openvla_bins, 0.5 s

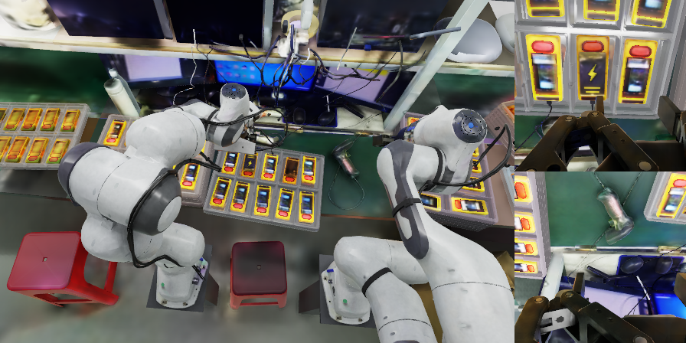R 415 -83 911, 1 2 100, -100 -6 1, 88. L -74 -95 1133, -2 38 92, -99 -12 3, 58. Camera 1152, 2 -47 -88

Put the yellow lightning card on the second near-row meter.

128 128 128 128 128 128 255 151 143 169 115 128 131 169
